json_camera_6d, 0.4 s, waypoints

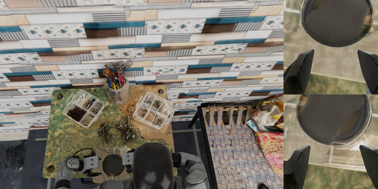R -70 326 1043, -67 40 63, -11 -89 44, 64. L -199 341 1037, 65 28 70, 12 88 -46, 60. Camera 1095, 1 -45 -89
{"right": {"position": [-0.070, 0.326, 1.043], "rotation": [-0.734, -0.224, -0.641, -0.114, -0.890, 0.442], "gripper": 0.064}, "left": {"position": [-0.199, 0.341, 1.037], "rotation": [0.749, -0.383, -0.541, 0.118, 0.880, -0.460], "gripper": 0.060}}

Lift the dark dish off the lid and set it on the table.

{"right": {"position": [-0.070, 0.328, 1.049], "rotation": [-0.734, -0.231, -0.638, -0.109, -0.888, 0.447], "gripper": 0.063}, "left": {"position": [-0.197, 0.344, 1.037], "rotation": [0.749, -0.379, -0.544, 0.110, 0.880, -0.462], "gripper": 0.060}}
